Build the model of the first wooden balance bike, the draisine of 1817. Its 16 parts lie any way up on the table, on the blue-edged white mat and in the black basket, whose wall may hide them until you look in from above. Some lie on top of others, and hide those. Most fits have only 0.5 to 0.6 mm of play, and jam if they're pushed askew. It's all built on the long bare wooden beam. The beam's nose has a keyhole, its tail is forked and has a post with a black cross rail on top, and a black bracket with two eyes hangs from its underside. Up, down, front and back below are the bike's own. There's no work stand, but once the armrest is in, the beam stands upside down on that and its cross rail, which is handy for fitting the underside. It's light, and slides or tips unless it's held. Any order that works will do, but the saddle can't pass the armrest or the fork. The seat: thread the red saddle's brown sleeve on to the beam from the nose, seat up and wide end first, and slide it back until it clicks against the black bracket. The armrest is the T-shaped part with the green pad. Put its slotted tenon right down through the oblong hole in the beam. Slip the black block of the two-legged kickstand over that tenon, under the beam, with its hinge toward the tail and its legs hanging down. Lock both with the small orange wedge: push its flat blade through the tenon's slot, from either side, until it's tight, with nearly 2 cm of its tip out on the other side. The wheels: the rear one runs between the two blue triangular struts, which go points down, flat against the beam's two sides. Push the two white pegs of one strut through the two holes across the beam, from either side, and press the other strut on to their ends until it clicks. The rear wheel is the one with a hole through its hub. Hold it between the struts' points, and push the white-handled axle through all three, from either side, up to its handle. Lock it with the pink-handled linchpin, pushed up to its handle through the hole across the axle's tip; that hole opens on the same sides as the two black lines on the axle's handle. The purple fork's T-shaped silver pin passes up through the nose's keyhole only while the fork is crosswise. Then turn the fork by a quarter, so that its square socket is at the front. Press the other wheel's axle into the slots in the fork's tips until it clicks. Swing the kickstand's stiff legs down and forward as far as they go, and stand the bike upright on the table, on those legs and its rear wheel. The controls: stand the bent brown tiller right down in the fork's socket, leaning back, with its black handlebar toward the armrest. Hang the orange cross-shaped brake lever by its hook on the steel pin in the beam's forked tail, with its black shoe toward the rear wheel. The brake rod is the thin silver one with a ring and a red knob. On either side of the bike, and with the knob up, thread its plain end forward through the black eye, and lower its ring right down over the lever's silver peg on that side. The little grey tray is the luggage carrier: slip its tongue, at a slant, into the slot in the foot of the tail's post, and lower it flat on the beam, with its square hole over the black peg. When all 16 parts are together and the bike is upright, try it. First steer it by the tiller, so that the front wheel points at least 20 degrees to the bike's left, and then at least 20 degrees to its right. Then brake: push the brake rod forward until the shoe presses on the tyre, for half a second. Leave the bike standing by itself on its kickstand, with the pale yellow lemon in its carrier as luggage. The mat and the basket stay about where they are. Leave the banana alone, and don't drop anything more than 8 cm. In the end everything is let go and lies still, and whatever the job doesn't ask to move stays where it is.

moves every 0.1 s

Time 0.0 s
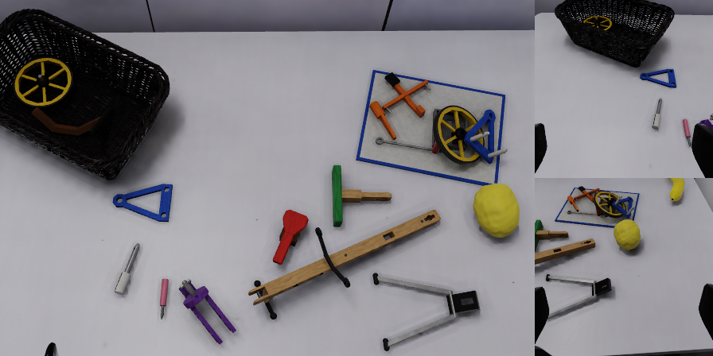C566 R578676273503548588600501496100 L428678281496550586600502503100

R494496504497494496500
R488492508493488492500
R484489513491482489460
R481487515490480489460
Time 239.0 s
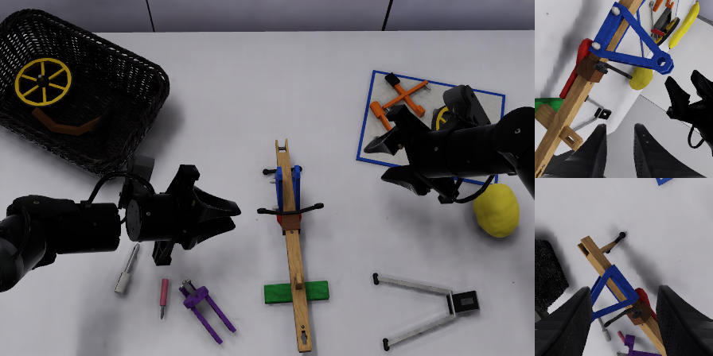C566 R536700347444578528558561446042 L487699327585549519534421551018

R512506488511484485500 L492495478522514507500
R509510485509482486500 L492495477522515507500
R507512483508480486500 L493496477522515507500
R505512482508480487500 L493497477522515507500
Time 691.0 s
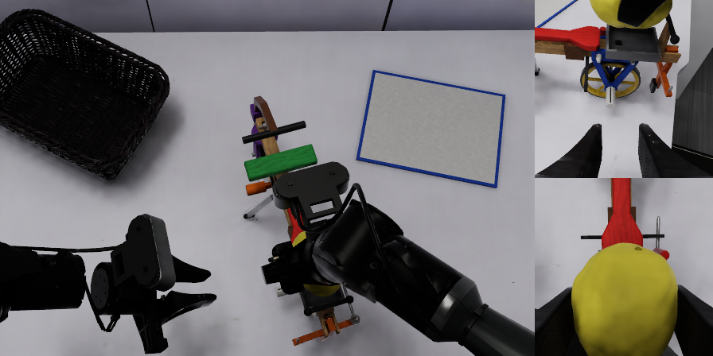C566 R513689310492596526596500527060 L481694301580557516526491404024

R500512499498499501490
R498509500
R497508501
R497509501
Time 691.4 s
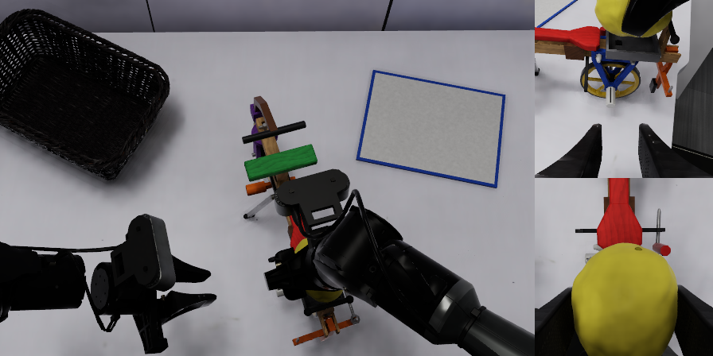C566 R514691309493597525596500528060 L481694301580557516526491404024

R497508501
R496508501
R496509501
R496507501
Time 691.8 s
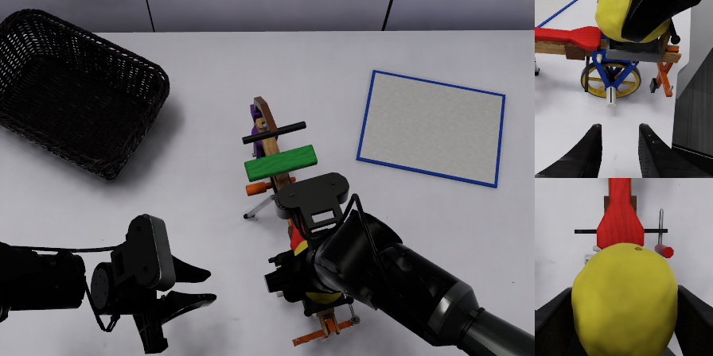C566 R514693309492596525596501528060 L481694301580557516526491404024

R497506501
R497505501
R497504501
R497504501
R497504501
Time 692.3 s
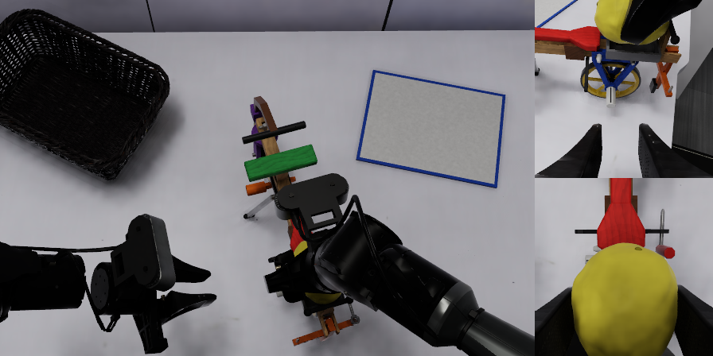C566 R514694309491596525596501528060 L481694301580557516526491404024

R498504501
R498503501
R499502501
hold
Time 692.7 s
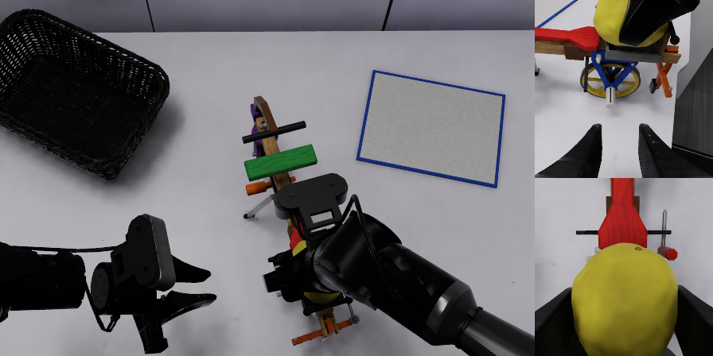C566 R513694309491596525596502528060 L481694301580557516526491404024

hold
hold
R500501500499500499517
R500501500499500499517
R500501500500500499514
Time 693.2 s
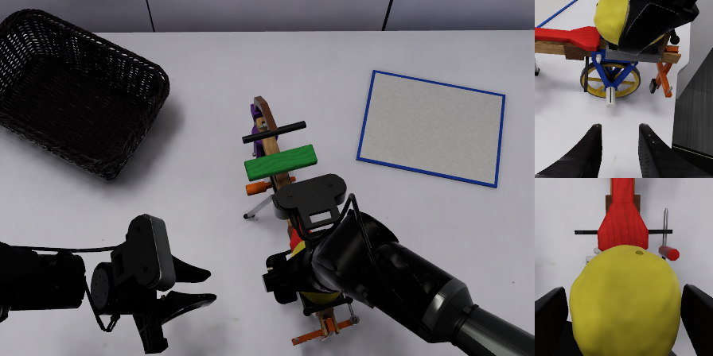C566 R513695309491597524596502528075 L481694301580557516526491404024

R500497500
R500496500
R500496500
R500496500
R500497500
R501497499
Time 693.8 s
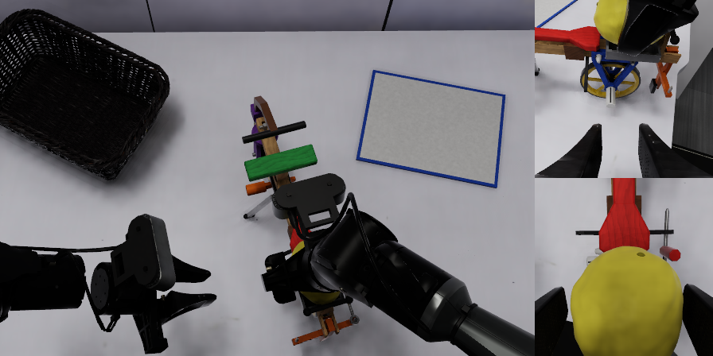C566 R513695309491597524596502528075 L481694301580557516526491404024

R501498499
hold
hold
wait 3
R501491497
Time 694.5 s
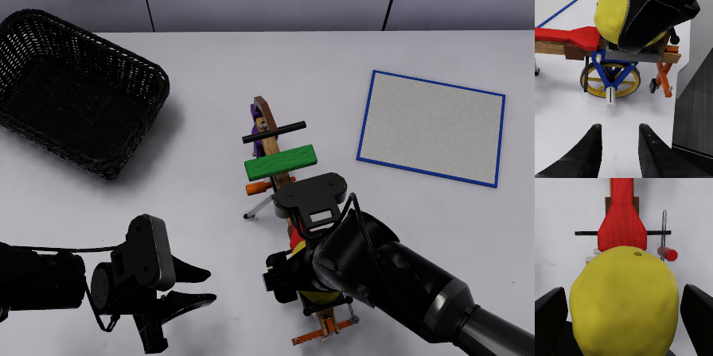C566 R513694309491597525596502528075 L481694301580557516526491404024

R502481495
R503468492505499502500
R504459490510497504500
R515463495514493505500
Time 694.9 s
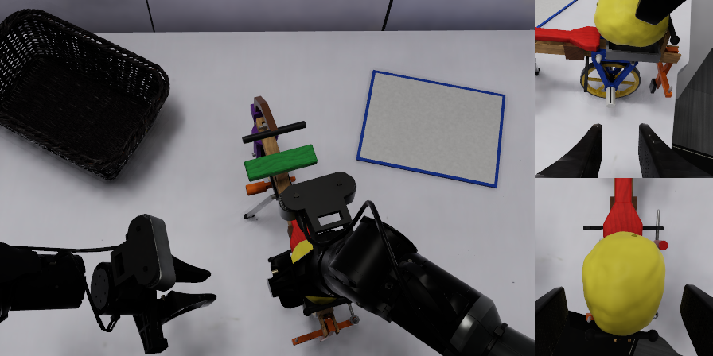C566 R515682306487594533595502531075 L481694301580557516526491404024

R527471501515490506500
R523487503510492503500
R526493509509490503500
R530496512509487503500
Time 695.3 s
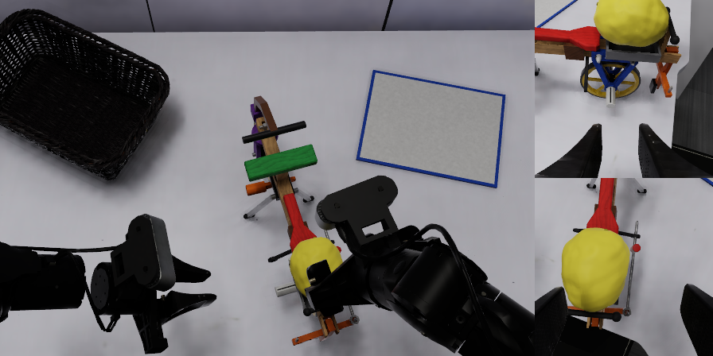C566 R524678307482590540592501540075 L481694301580558516526491404024

R529497511508487503500
R529498511507486504500
R528500510505485505500
R521500508504488504500
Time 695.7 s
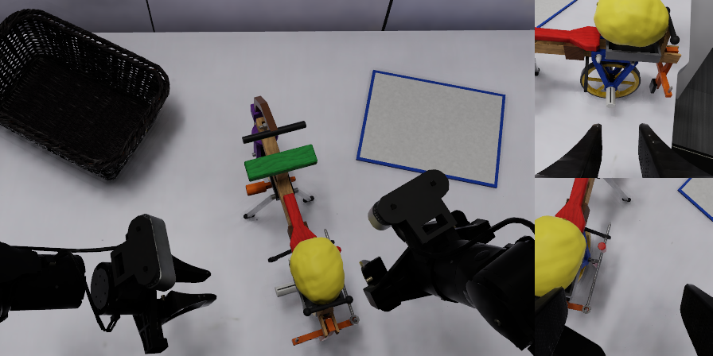C566 R535677309474587542585500553075 L481694301580558516526491404024

R517500507504488503500
R515500507503490503500
R516501508503491503500
R512500506503493503500
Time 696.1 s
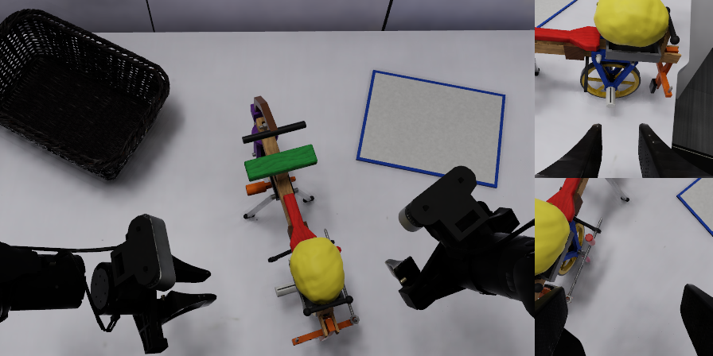C566 R542677311467585541578500563075 L481694301580558516526491404024

R510500505502494503500
R508500505502495503500
R508501504501496503500
R507502503501496502500
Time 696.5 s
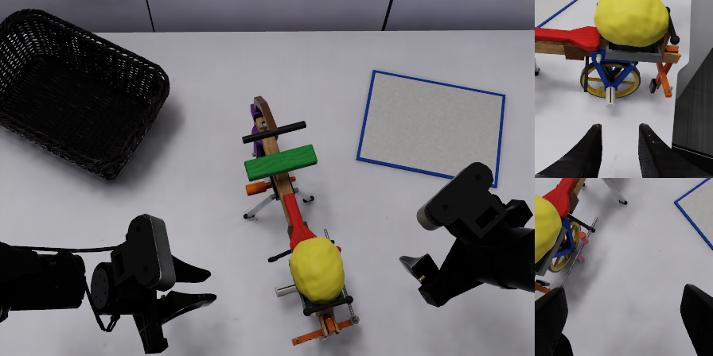C566 R545677312464584541575500567075 L481694301580558516526491404024

R507502502501496502500
R507502502500496502500
R505502501500498502500
R502502500
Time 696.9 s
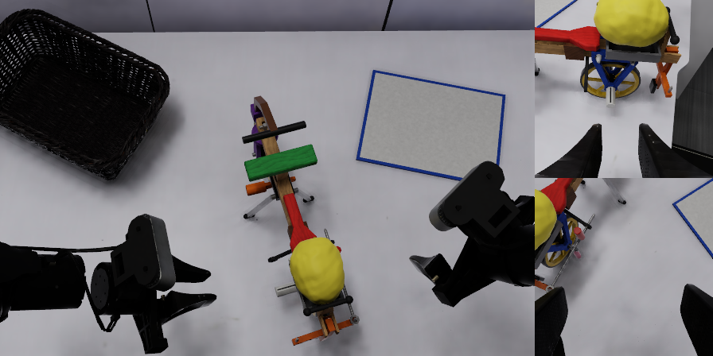C566 R547677313462583541572499570075 L481694301580558516526491404024

R500502500
hold
hold
hold
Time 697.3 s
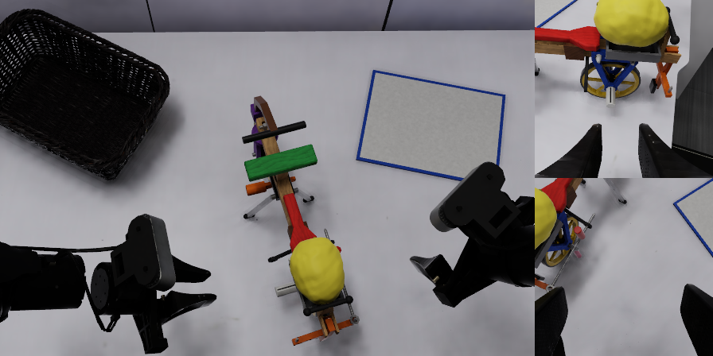C566 R547677313461583540572499570075 L481694301580558516526491404024

hold
hold
hold
hold
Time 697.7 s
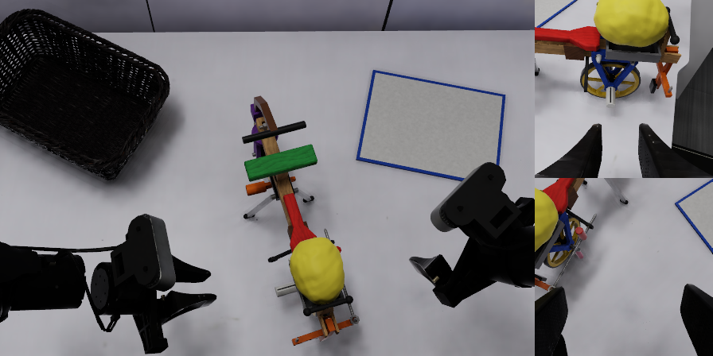C566 R547678312461583540572501569075 L481694301580558516526491404024

hold
hold
hold
hold
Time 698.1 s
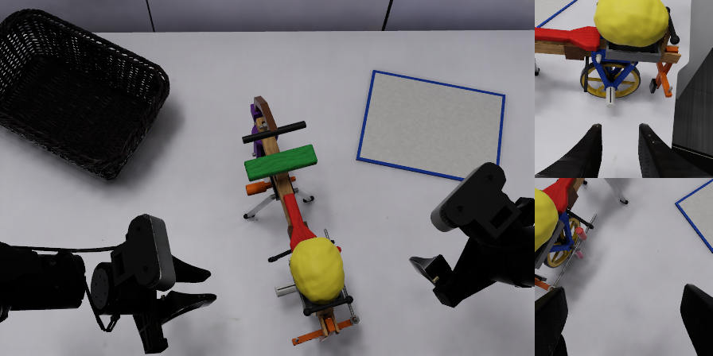C566 R547678312461583540572501569075 L481694301580558516526491404024

hold
hold
hold
hold
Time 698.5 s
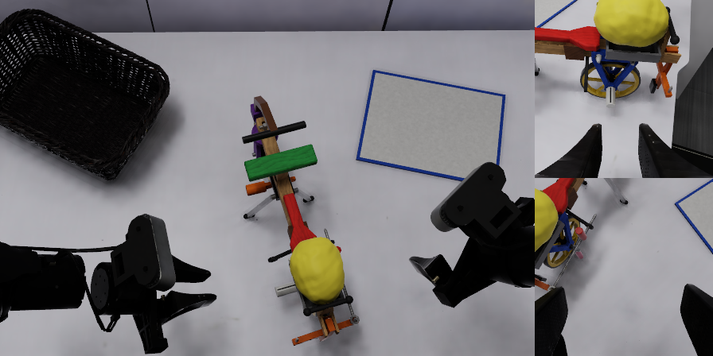C566 R547678313461583540572501569075 L481694301580558516526491404024

hold
hold
hold
hold
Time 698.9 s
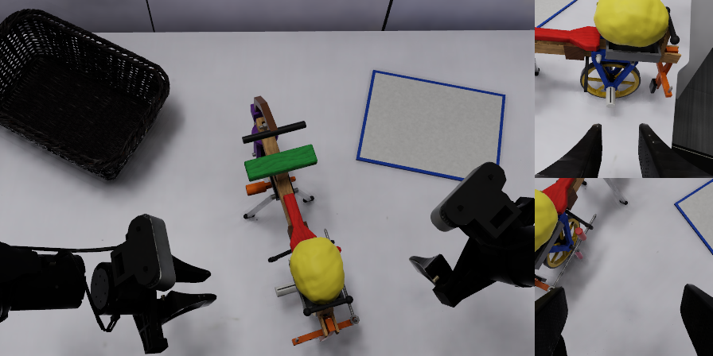C566 R547677313461583540572500569075 L481694301580558516526491404024

done
